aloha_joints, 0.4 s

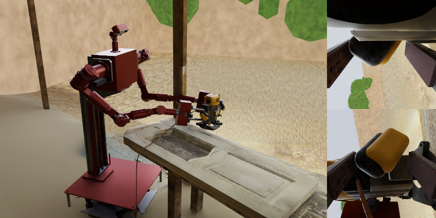R joints 131 -110 -123 -50 -14 15 113, 571 103 179, 84 52 -18, -15 -9 -98, 63. L joints 63 108 64 67 -15 -7 -47, 655 339 180, 97 17 -15, -15 -1 -99, 62. Camera 939 -1681 879, -32 88 -34, 94 34 0
[1.095, 1.888, 1.118, 1.162, -0.260, -0.120, -0.821, 0.66, 2.291, -1.915, -2.151, -0.870, -0.249, 0.269, 1.979, 0.67]

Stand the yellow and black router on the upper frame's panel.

[1.069, 1.973, 1.102, 1.227, -0.211, -0.184, -0.797, 0.23, 2.294, -1.836, -2.139, -1.005, -0.189, 0.334, 1.960, 0.25]
